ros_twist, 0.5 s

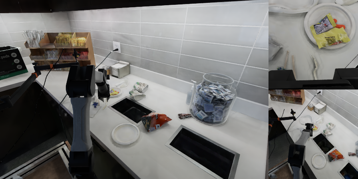R 339 367 35, 34 45 -83, 79 -61 0, 25. Camera -54 -352 575, 60 63 -49, 72 -69 -2

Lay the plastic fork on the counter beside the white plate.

twist: {linear: {x: -0.002, y: -0.004, z: -0.024}, angular: {x: -0.04, y: 0.04, z: 0.00}}
gripper: {position: 0.025}
